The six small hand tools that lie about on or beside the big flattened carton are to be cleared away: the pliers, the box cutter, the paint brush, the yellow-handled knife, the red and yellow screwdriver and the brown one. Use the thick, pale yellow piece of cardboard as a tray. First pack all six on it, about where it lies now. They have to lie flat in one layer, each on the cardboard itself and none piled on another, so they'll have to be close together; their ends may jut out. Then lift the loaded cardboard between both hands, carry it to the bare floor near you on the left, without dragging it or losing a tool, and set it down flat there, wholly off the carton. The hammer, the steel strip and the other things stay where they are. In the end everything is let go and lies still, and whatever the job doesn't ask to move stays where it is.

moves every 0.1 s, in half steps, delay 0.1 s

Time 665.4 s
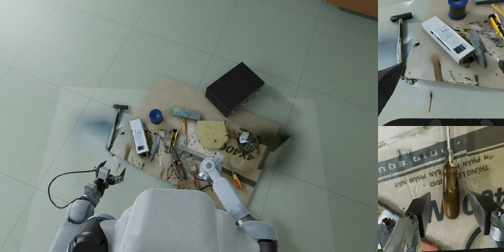C570 R533861313507599512578502438045e570769227 L415812316525558577595503468102e393727177

R500514502500500500460
R502506500500500500460
R500500502500500500467
R500500500500500500480
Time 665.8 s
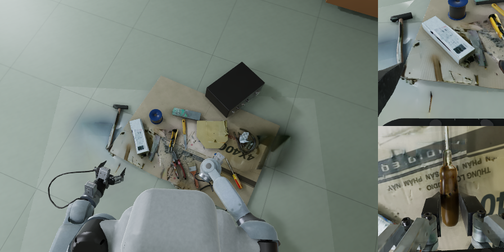C570 R533864313507599512579502438021e571769228 L415812316525558577595503468102e393727177

R500498500500500500480
R500500500500500500480
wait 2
R500480500
R500460500
R500440504
R500432502
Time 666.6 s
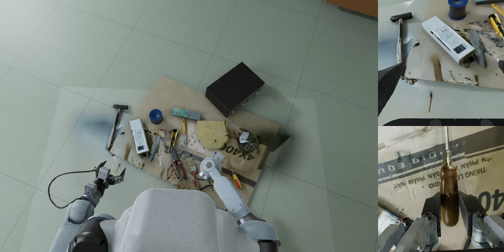C570 R533858313508599512579501438021e572768229 L415812316525558577595503468102e393727177

R501440520502494500490e523492521
R502454538502490500490e530490540
R509476558504480498490
R508492568506470498490
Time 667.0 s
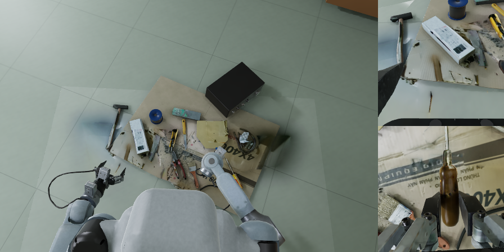C570 R534848318507599513582502443021e576767233 L415812316525558577595503468102e393727177

R510502568506470498490
R510502572506472498490e544472574
R512504573506472498490e548466582
R518502577506470496490
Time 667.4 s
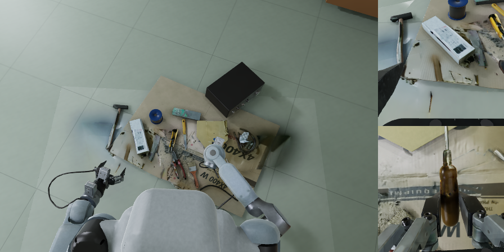C570 R534848332504598518592503462021e582764245 L415812316525558577595503468102e393727177

R512502573504470498490
R512502567504474498490e524466567
R512502543504486496490e527466557
R512502537502486496490
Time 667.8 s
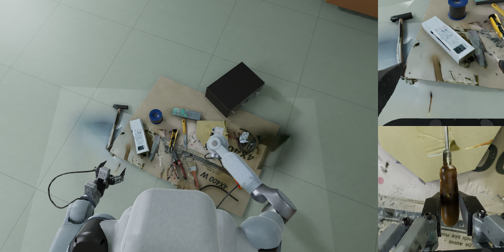C570 R536848345501598522598503480021e587758258 L415812316525558577595503468102e393727177

R502504534502484498490
R508500538504488498490
R503502528502490500490e520466543
R503502520500492500490e524460547
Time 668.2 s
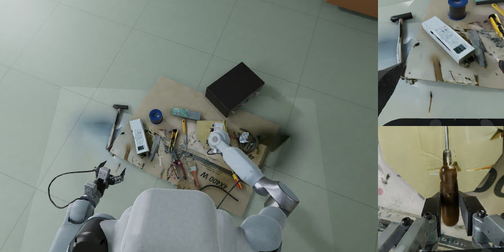C570 R536849352500597523599503489021e589754264 L415812316525558577595503468102e393727177

R511500519502492496490
R505500518502494498490
R503500514500494500490e512474529
R501500516500494500490e514468535
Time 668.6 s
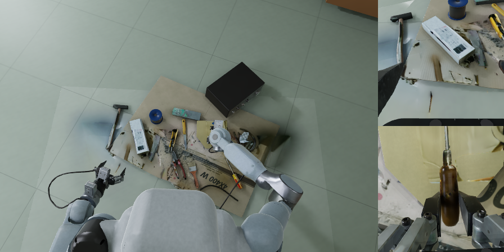C570 R537849355499597524600503494021e592749271 L415812316525558577595503468102e393727177

R509500520502494498490
R505500512502496498490
R504500504e507482516
Re507484516
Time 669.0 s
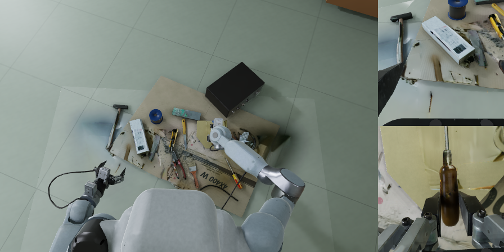C570 R537849357499597524600502497021e593745275 L415812316525558577595503468102e393727177

R504500504
hold
hold
hold
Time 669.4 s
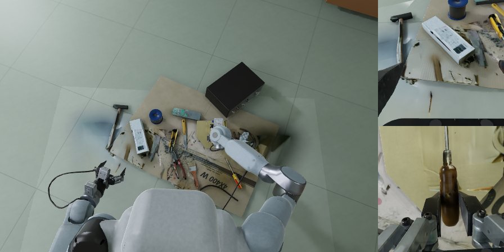C570 R538849358499597525600502497021e594743277 L415812316525558577595503468102e393727177

hold
R498516500
R500532502
R500540500e491492520
R504542496e491488522
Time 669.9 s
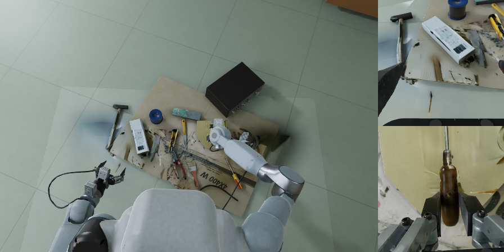C570 R537853358498597525600502497021e593744277 L415812316525558577595503468102e393727177

R506528502
R504516504
R500510504
R498512502e497486518
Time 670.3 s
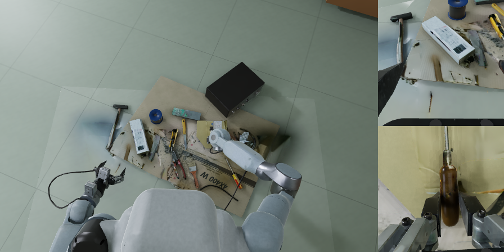C570 R538858358499597524600502497021e591743280 L415812316525558577595503468102e393727177

R498508502500498500514e501484518
R502500504500498498507
R502500502500500500505
hold
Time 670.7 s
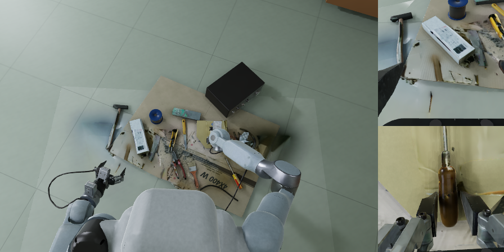C570 R538860358499597524600502498028e591741282 L415812316525558577595503468102e393727177

hold
hold
R502480500
R502460502
R490442509
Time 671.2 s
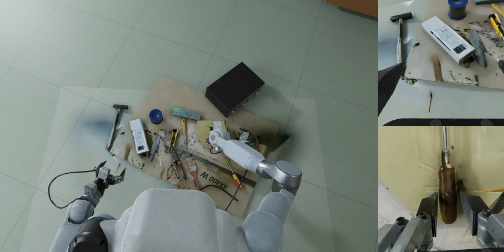C570 R538858357499597524600502498028e592740282 L415812316525558577595503468102e393727177

R479434513
R455454524508496502500e495478526
R442478533514494501500e478488531
R431496530512494499504
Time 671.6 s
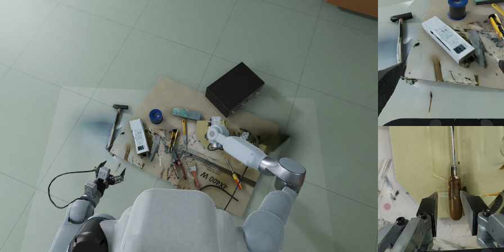C570 R533848361499596527600502498028e593737285 L415812316525558577595503468102e393727177

R433500529510496499500
R438500533510496499506
R442502533512496499500
R440502533512498501500
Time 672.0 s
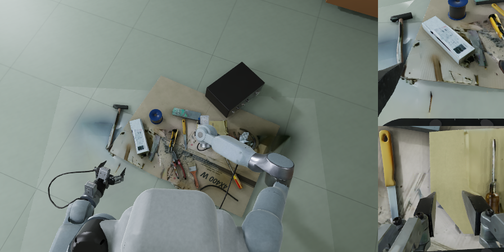C570 R519847368498594535600502502033e584739290 L415812316525558577595503468102e393727177

R438504531510498501500
R438504531510496499505
R441504529510496499505
R465504518
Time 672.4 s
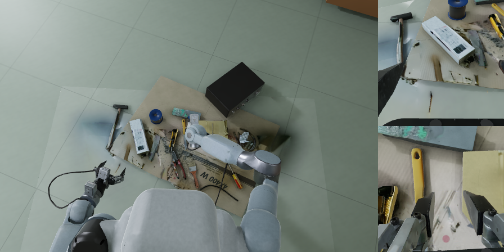C570 R506848374496591542600502505036e574741293 L415812316525558577595503468102e393727177

R475506515506498500500
R473508519508498500500
R465508514508498502500
R472508509506498500500
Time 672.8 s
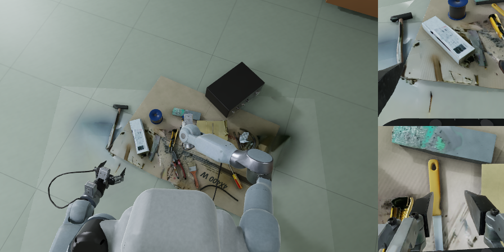C570 R500848379495588547600502506038e568743294 L415812316525558577595503468102e393727177

R490508503
R492512500
R494516502
R492516500502500500500
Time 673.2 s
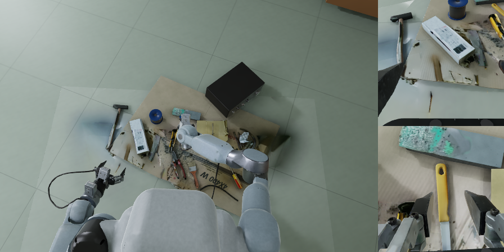C570 R497850380495587549600501507038e565743295 L415812316525558577595503468102e393727177

R494516500
R494518496
R492516498
R494512498500498502500
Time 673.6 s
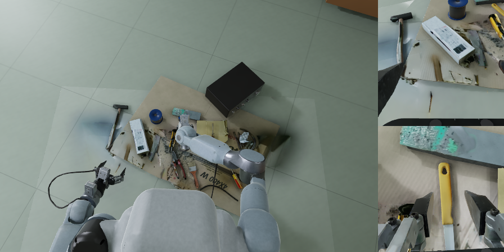C570 R496852380496587550600501507038e562744295 L415812316525558577595503468102e393727177

R498508498
R502504498
R504504498
R502502498
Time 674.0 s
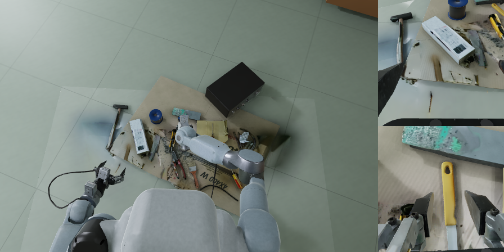C570 R495853381494587550600502508038e561745294 L415812316525558577595503468102e393727177

hold
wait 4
R500516500
R500530500
R502540496
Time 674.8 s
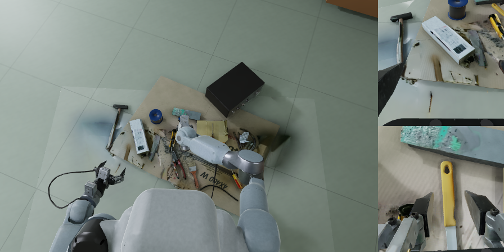C570 R495855381494587550600502508038e561745294 L415812316525558577595503468102e393727177

R502542498
R502534500
R502526500
R500514500502500498462
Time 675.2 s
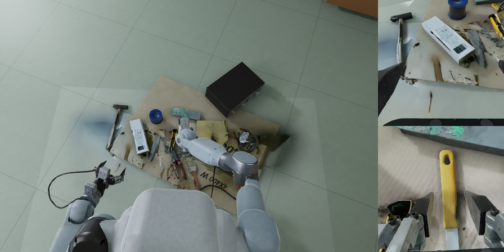C570 R495862380494587550600502508038e556747293 L415812316525558577595503468102e393727177

R500506498500500498462
R498500498500500500474
R500498500500500500484
R500500500500500500484
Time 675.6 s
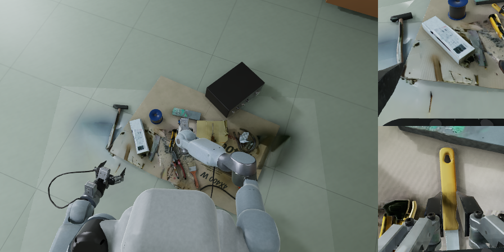C570 R495864380494586550600502508017e555748293 L415812316525558577595503468102e393727177

R500500500500500500484
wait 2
R500482500
R500464500
R498442506
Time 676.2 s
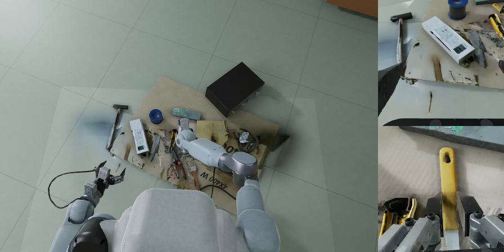C570 R496862379495587550600501508017e557747293 L415812316525558577595503468102e393727177

R494428506
R506430506e546492496
R520438505e552494491
R546466502502502502490
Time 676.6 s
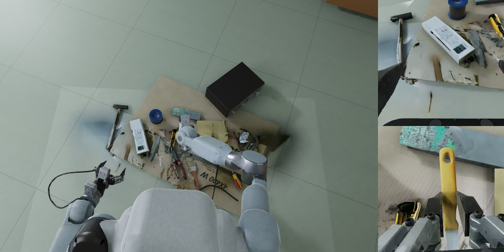C570 R498850380495586550600501508017e566745293 L415812316525558577595503468102e393727177

R558486499506502502490
R564494501508502502490
R564500495
R562500495504500500490
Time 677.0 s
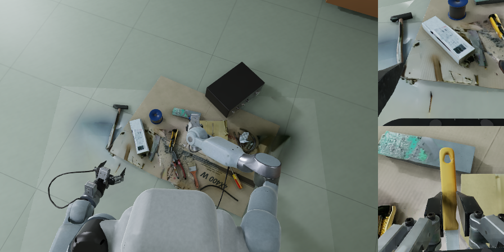C570 R510847380495585553600502506017e577743290 L415812316525558577595503468102e393727177

R564498499506502500490e546500470
R564502495e546502466
R564502495504502502490
R566498499506502502490
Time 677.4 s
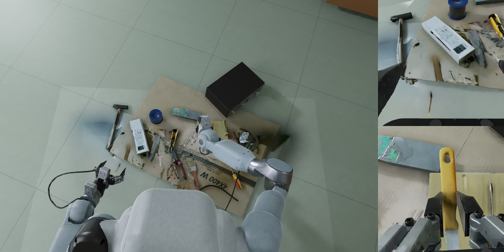C570 R524847380496583556600501506017e586742285 L415812316525558577595503468102e393727177

R564498497
R566500499504502500490
R566498501506502500490
R564500497506500502490
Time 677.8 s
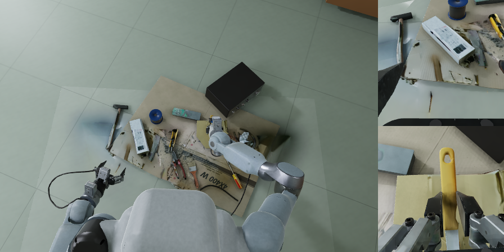C570 R537846380497581559600501504017e595740280 L415812316525558577595503468102e393727177

R560500495e532496468
R542502496e519502475
R528500499502502502490
R528498501
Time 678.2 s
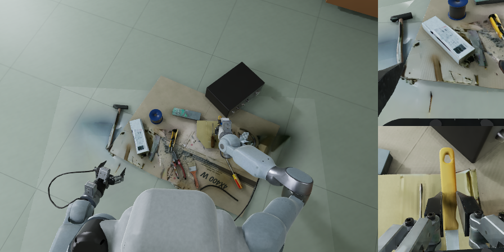C570 R548847379496579561600502504017e600739275 L415812316525558577595503468102e393727177

R532500498502502500490
R526498501
R516498501
R512498501502500500490
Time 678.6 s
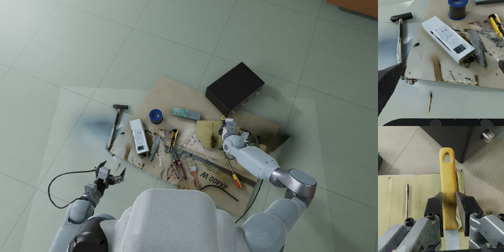C570 R553847379497579561600502503017e602738273 L415812316525558577595503468102e393727177

R510498501
R514500499
R516500501502500500490
R516500501
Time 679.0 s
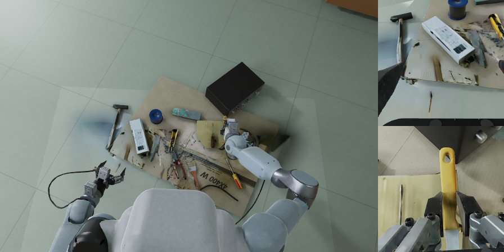C570 R556847379497578562600502503017e604737272 L415812316525558577595503468102e393727177

R510500499
R506500500
hold
hold
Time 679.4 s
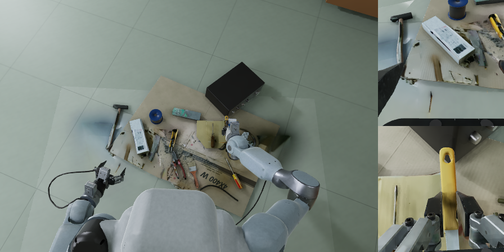C570 R557847379497578562600501503017e604737272 L415812316525558577595503468102e393727177

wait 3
R500516500
R502532502
R500542498
R500542498
R500530498
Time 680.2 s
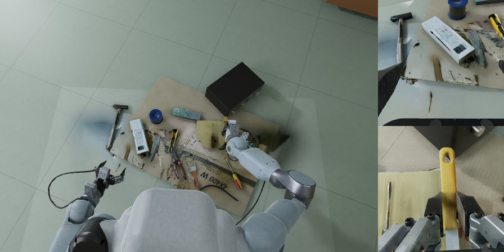C570 R558852379497578563600502503017e602739272 L415812316525558577595503468102e393727177

R500520498
R498514500
R496514500
R496510498498500500514
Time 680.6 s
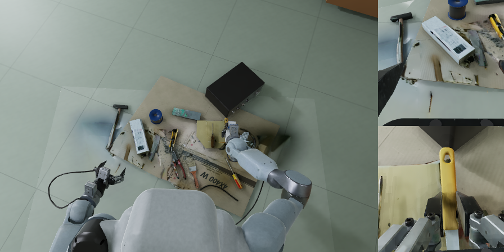C570 R558856379497578563600501503017e600741273 L415812316525558577595503468102e393727177

R498504498498500500507
R496502500500500500505
R496500502
R496500500
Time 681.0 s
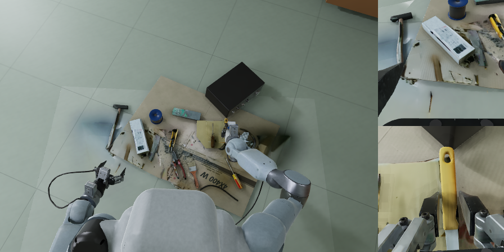C570 R558857379497578562600501503024e599741273 L415812316525558577595503468102e393727177

hold
R498480500
R498462500
R492442498
R482432495
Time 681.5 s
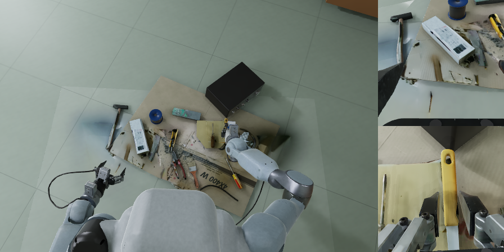C570 R558853378498579562600501503024e601740272 L415812316525558577595503468102e393727177

R459454482496496502504e515496485
R446476471492492500500e501506490
R440494461492492500507
R436500459492492500505
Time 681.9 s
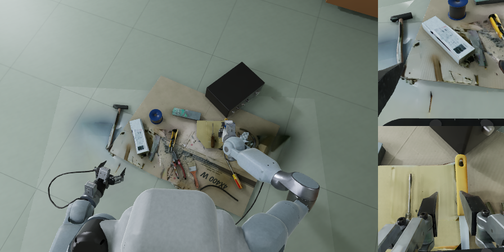C570 R551846374496581559600500506027e604739270 L415812316525558577595503468102e393727177

R438502459492494500507
R438500457492494498505
R438502455492492498506
R436502457492492500500
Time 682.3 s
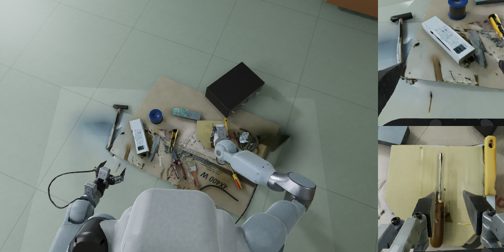C570 R539846366495584554599500510034e602740271 L415812316525558577595503468102e393727177

R440502457490494501507
R440502457490492501505
R440502457492492498507e480520499
R442502457492494498505e476520499
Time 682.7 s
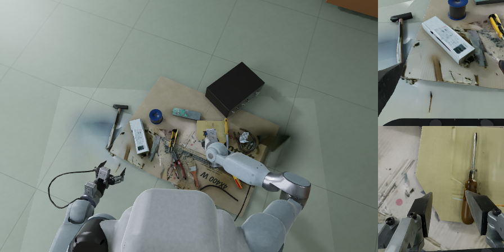C570 R527846357493587548599500515041e598743272 L415812316525558577595503468102e393727177

R436500457492494500507
R440500461492494500505
R440502457492492498507
R442502457492492498505
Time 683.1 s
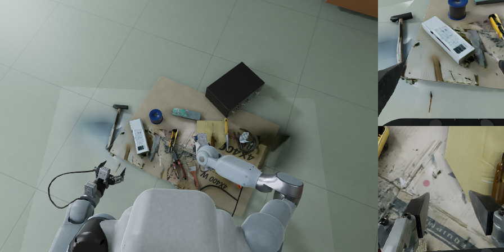C570 R516847349492590543598500520049e593747273 L415812316525558577595503468102e393727177

R440502455492492500506
R442502457492494500500e473504521
R442502457490494499507e469502526
R442498463492492498505
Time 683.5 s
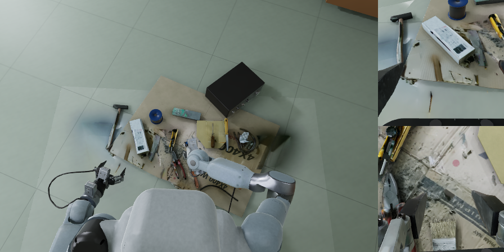C570 R504848339490593536597501524055e588749275 L415812316525558577595503468102e393727177

R442498465492492498508
R448502465492492498505
R465502478496496498500e479494525
R477506479494496498505e483488529
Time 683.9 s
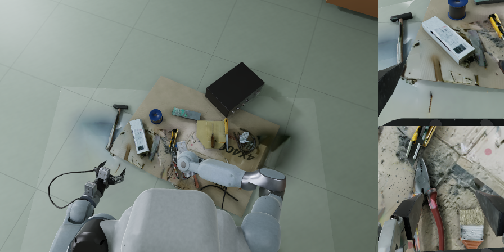C570 R492848332489595531596502529062e581751278 L415812316525558577595503468101e393727177

R479506487496494498505
R475504487496494498500
R481506487496496498500
R488510493e487486525
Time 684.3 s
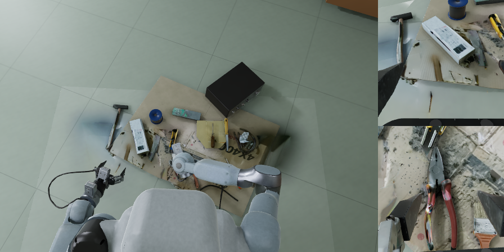C570 R488849328489596527595502532067e577750282 L415812316525558577595503468102e393727177

R496514496498500498500e489482529
R498512502498498498500
R496510504
R496512500498498500500
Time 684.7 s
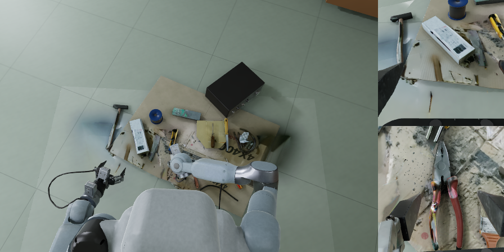C570 R486851327490596525594502533067e575748285 L415812316525558577595503468102e393727177

R494512498
R498508500e493488518
R498504500e497486516
R500498506
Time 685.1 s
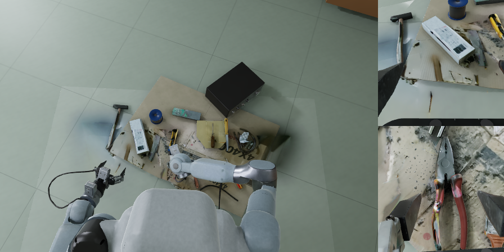C570 R485854326489597524594502533067e574748287 L415812316525558577595503468101e393727177

R500498504
hold
hold
hold
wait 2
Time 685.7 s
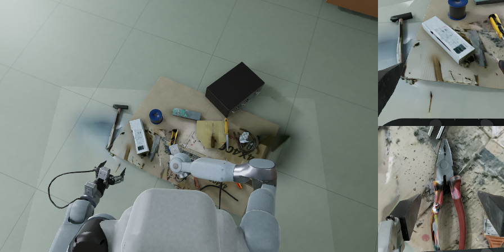C570 R485853327489596524594502534067e574747287 L415812316525558577595503468101e393727177

hold
R500514498
R500530496
R502542494
R502544494
R502536496
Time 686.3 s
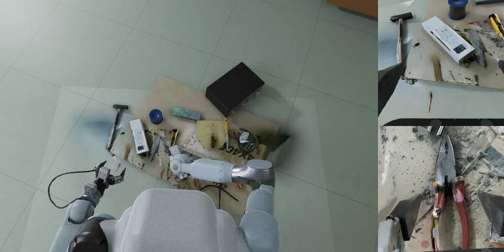C570 R485859327489596524594502534067e572748287 L415812316525558577595503468102e393727177

R504530498
R502518496500500500460 L506504506
R502508496500500500460 L513508509498500500500
R502502496498500500460e498494508 L531516522492498502494
